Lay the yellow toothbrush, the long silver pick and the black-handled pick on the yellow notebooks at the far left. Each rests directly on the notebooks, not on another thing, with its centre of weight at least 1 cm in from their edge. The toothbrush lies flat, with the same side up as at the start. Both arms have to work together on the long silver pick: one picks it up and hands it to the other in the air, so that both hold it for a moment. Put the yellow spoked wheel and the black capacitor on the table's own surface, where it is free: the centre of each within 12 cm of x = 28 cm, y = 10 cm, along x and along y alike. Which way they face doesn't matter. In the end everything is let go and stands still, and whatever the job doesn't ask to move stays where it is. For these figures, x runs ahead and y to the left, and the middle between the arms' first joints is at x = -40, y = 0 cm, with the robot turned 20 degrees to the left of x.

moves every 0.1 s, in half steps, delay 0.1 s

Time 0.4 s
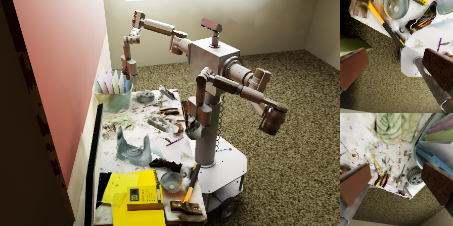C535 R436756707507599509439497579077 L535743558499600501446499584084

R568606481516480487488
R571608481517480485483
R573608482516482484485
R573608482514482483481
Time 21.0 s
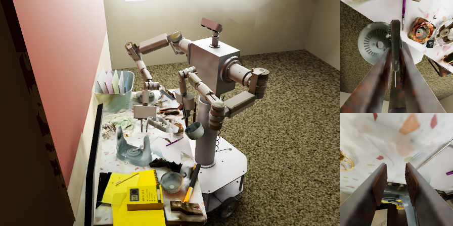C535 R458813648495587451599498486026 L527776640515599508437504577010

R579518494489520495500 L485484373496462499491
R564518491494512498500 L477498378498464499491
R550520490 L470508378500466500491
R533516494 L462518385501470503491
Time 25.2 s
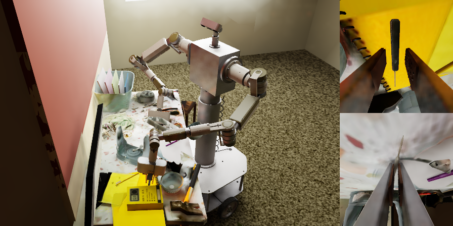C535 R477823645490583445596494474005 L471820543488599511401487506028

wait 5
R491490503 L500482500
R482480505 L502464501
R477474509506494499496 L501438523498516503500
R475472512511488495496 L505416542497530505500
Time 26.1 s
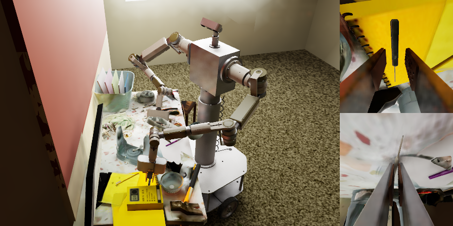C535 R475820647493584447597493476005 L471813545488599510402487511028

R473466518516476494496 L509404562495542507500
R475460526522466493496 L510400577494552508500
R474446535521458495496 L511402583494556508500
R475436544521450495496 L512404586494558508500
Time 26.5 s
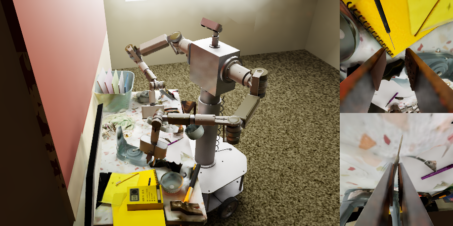C535 R472813652508590458599490497005 L473795559487598512411483542028

R478424550516444494496 L516408591493560510500
R484416552512440493496 L515410592493560510500
R485410548505438493496 L518414594492560509500
R492404543500434490496 L518418597490560510500
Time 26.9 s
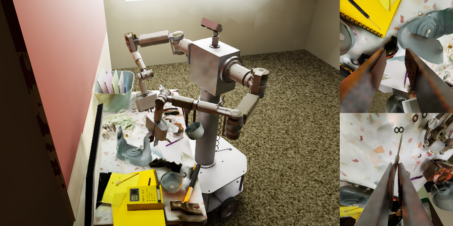C535 R469795665530593480587482546004 L477773581486598513446481582028

R498400525493438488497 L521426601490560510500
R502398504489444488497 L522434600490558510500
R510406478485452490497 L524438606489562512500
R515412452481460489497 L528442611488564511500
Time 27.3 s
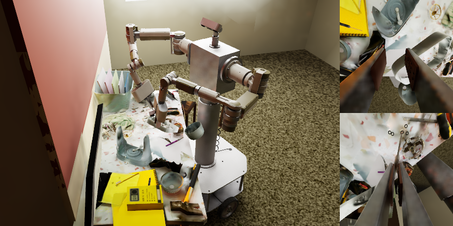C535 R470774667545589490557481580004 L482758603484598513490485598028

R522422433482468490497 L531450615486564510500
R526428416483476493497 L531454618486564510500
R524444422485482494497 L527466603487556508500
R519458436488486497497 L522478585488546507500
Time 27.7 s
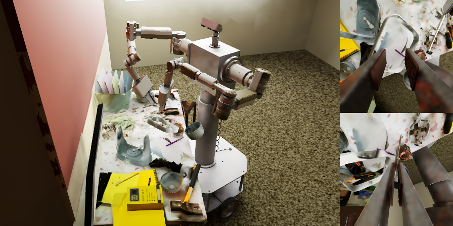C535 R474759652553584488538489592004 L488748627483598511537496593028

R513472453492490497497 L512496557492528504500
R510482468496494499497 L505510532496514502500
R506490480 L502514516500508500500
R503494488 L499514504
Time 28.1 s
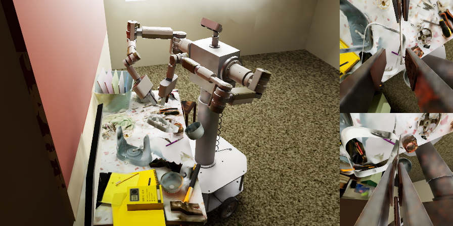C535 R477755644554583487533493594004 L490749636483598511551500586028

R502496494 L499508502
hold
hold
hold
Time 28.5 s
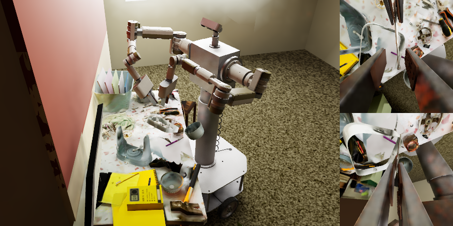C535 R477754644554583487533493594004 L490750636483598511551500586028

L499512504499492502500
L499522509499484502500
L498532511500490500494
L495538507500496500494
L497528505501498498492
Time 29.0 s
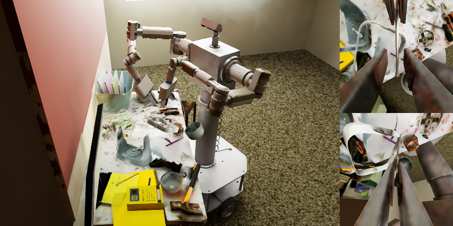C535 R477754644554583487533493594004 L489755637481598509544500590023

L498518503501500498494
L497510501500500500483
L500502500500500500484
hold
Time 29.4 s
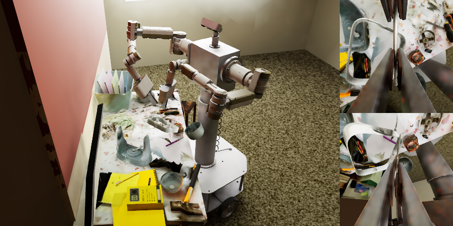C535 R477754644554583487533493594004 L489758638481598509543500590004

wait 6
R500500500498500499523
R500500500498500499523
R500500500500500500511
hold
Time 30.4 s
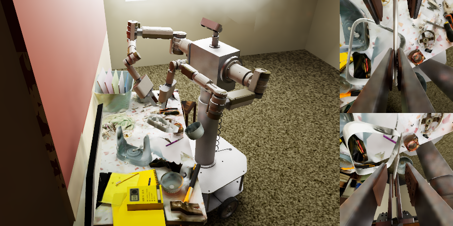C535 R477754643554583487533493594026 L489758638481598509544500590004

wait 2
R494488501 L513500492
R491474503 L527500482
R492470504 L518500459500492500497
R494472505502502501500 L506498441501484498497
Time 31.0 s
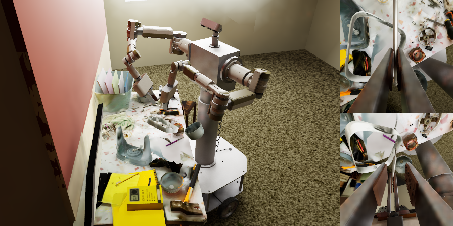C535 R476750644555583487533493594026 L493759634482598509542500591004

R503494517507504505500 L485498412501474498497
R514514526512506508500 L466500387503466499497
R530540537517510511500 L457506379504462498497
R541562547520512516500 L455514375504460498497
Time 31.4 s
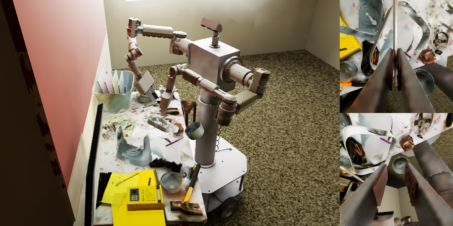C535 R479752649549587491539487591026 L487759612481598506520498598004

R551578554521514519505 L453526384503460499497
R557586555523514520505 L456534390504462498497
R563590557523512520507 L457550393504462498497
R558590549519514522505 L454562396503460499497
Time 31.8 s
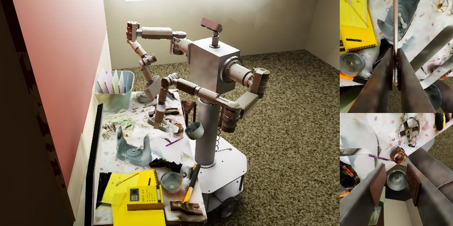C535 R490770661534594502553479582035 L476766587481598502490496599004

R566590549519512522506 L456576405501462498497
R568592546518510524505 L459586411501464498497
R568594542513510523500 L460594420501466498497
R572594540510510521500 L462600424499466497497
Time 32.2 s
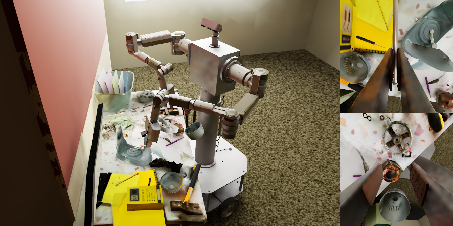C535 R502790671516598511565481573041 L467783566481598497462495593005

R566582531505506518500 L463606434497468498496
R560574522503504514500 L464610439494472498496
R546560514499504509500 L471606451494476498496
R538546509497502505500 L474602460494478498496
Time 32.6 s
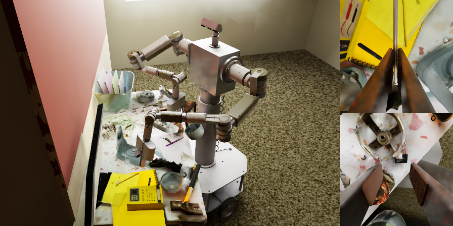C535 R513806675504599513570488570041 L459806552483598490443499582005

R524538507498502503500 L486578481497488501496
R515534506 L497556498
R509524504 L498534499
R505514503 L500518500
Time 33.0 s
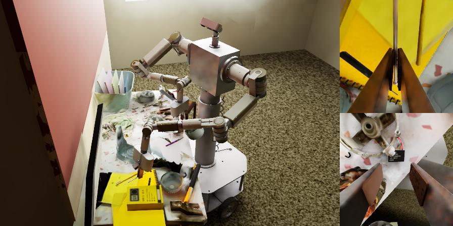C535 R516813677502599511571491570041 L457819549484598487438500578005

R501508503 L500508500498500499518
L500502500498500499518
L499500502500500500509
hold
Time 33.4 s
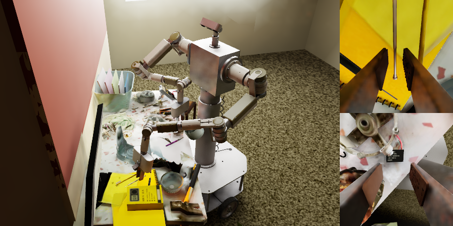C535 R517814677502599511571491570041 L456820549484598487438500578022

hold
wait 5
R500502500
R500504500
R500504500
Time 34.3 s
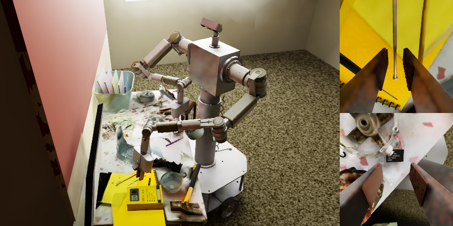C535 R517814677502599511571491570041 L456820549484598487438500578022

R500504500
R500504500
R499504502
R499504502
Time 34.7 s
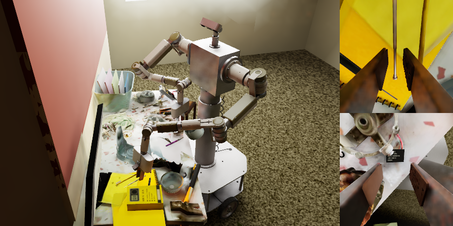C535 R517815677502599511571491570041 L456820549484598487438500578022

R500504500
R500504500
R500506500
R499506502
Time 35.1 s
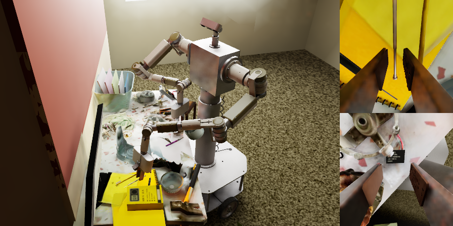C535 R517816677502599511571491570041 L456820549484598487438500578022

R499504502
R500504500
R500504500
R500504500
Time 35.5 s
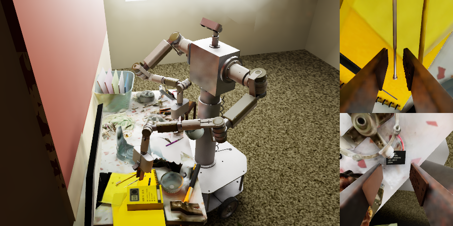C535 R516817677502599511571491570041 L456820549484598487438500578022

R499506502
R501504503
R502502501
R500504500
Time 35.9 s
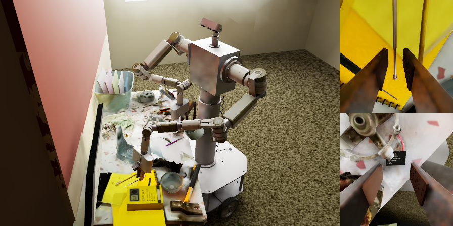C535 R516818677502599511571491570041 L456820549484598487438500578022

R500506500
R500504500
R499504502
R499504502
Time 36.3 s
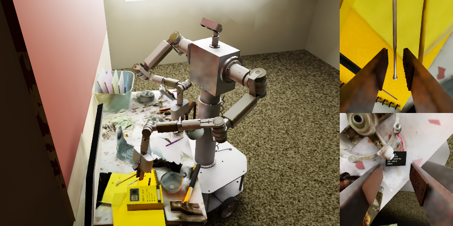C535 R516819677502599511571491570041 L456820549484598487438500578022

R500504500
R500506500
R500504500
R500502500
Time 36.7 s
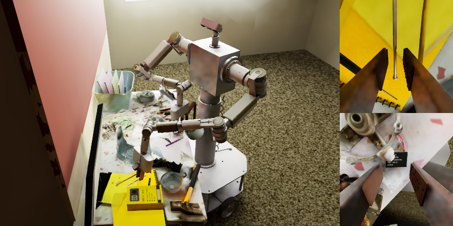C535 R516820677502599511571491570041 L456820549484598487438500578022

R499504502
R499504502
R500504500499500502500
R500506500
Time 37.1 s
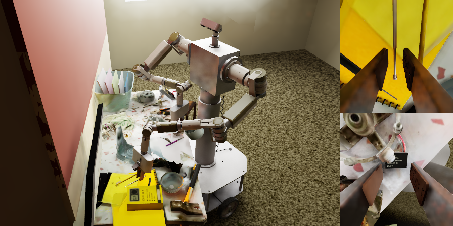C535 R516821677501599511571491570041 L456820549484598487438500578022

R502506501
R499504502
R499504502
hold
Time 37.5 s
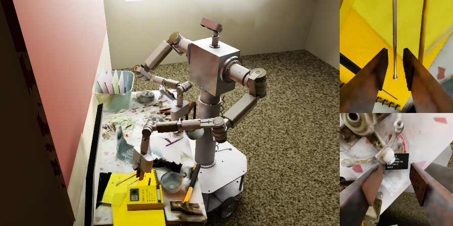C535 R516821677501599511571492570041 L456820549484598487438500578022

R500504500
R500504500
R502504501
R500506500
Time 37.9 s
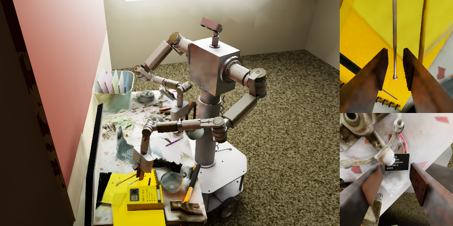C535 R516822677501599511571492570041 L456820549484598487438500578022

R499506502
R499504502
R500504500
R500502500500500500471
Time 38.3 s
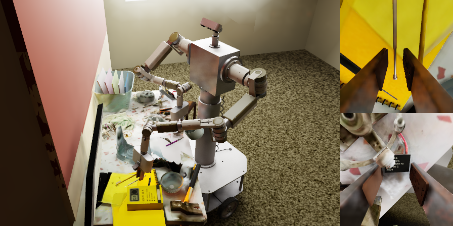C535 R516823678501599511571492570041 L456820549484598487438500578022

R500500500500500500471
R500500500500500500481
R500500500500500500481
R500500500500500500481
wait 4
R509498501 L501486498
R515498503 L500470500
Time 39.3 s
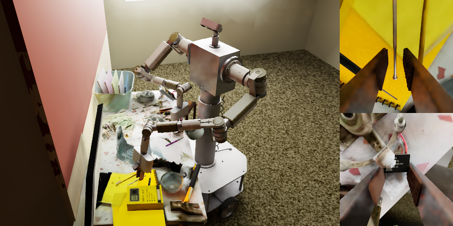C535 R516823678501599511571492570032 L457820549484598487438500579022

R519498504 L510442492501500498514
R521496502501500498490 L521418483504500498514
R522490503502500497490 L535402470506500495540
R519486504504500498490 L545394463506500492540
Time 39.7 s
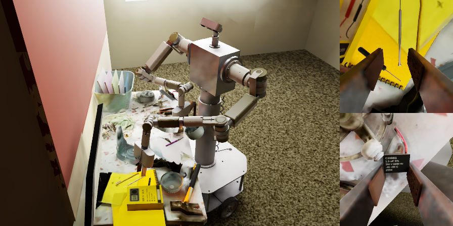C535 R520823679502599512571490569032 L462804547487599490438500579058

R513462502505500496490 L539404464506498495526
R510440500505500493490 L535420466506498495509
R483428496 L528442473
R462424491498498496490 L516460484501500498500
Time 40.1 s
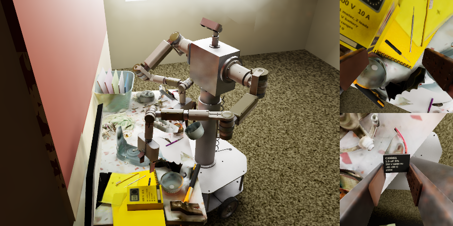C535 R522811679506599515571485569032 L469786540491599493438500578084

R424438484495496497490 L511476491
R387452481492498497490 L506488495
R371470483491500499490 L502494497
R361486483490498500490
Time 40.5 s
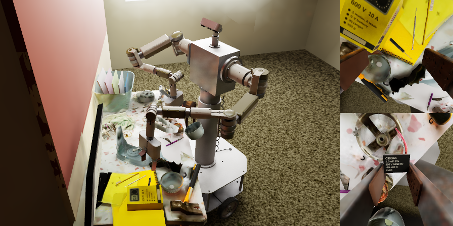C535 R506801676510599511568485572032 L471783539492600494438500578084

R361496483490498500490
R365502481491498503490
R370506474493498503490
R370508467493498503490
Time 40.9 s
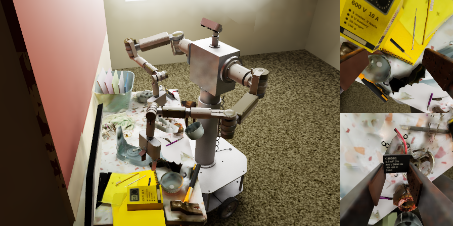C535 R474801671509600504565491576032 L471783539492600494438500578084

R375510456494498505490
R378512451497498505490
R385516441498496506490
R390516430500496507490
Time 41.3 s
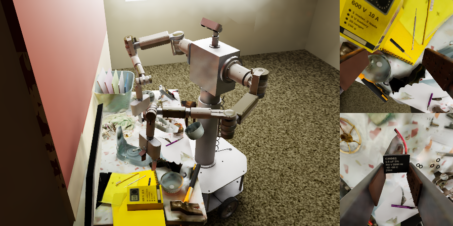C535 R446804660505600501563496578032 L471783539492600494438500578084

R400518420500496507490
R408520411502496508490
R421524403503496509490
R432528398503496509490
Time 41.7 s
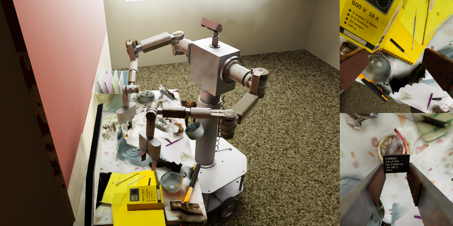C535 R425809642498600502560499580032 L471783539492600494438500578084

R454540422502496504490
R474550446502498501490
R491552470
R497550491
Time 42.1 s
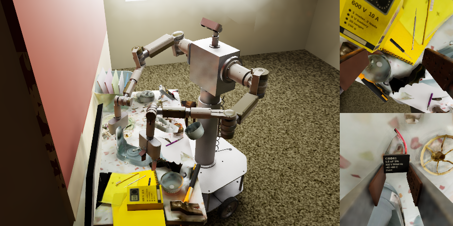C535 R417818630496600503559500581032 L471783539492600494438500578084

R502534497
R502518501
R503508499500500500515
R502502501500500500515
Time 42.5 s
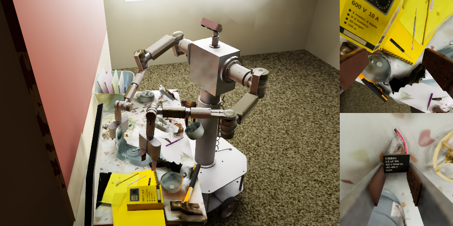C535 R417823629496600503559500581038 L471783539492600494438500578084

R500500500500500500508
hold
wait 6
R500484500
R500468500
